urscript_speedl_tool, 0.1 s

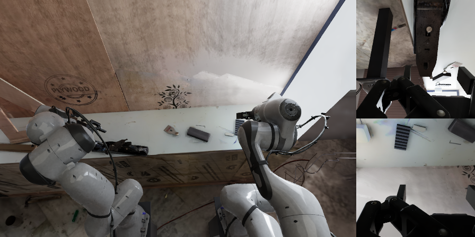R 318 839 525, -5 87 49, -100 -3 -5, 89. L -445 1073 536, 71 70 -7, 11 0 99, 73. Camera 1229, -1 85 52, 100 2 0

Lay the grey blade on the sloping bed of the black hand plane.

speedl(in_tool([0.000, 0.000, 0.000, 0.00, 0.00, 0.00]), a=5) # right
rq_move(0) # right
speedl(in_tool([-0.001, -0.003, -0.003, 0.00, 0.00, 0.00]), a=5) # left
rq_move(47) # left
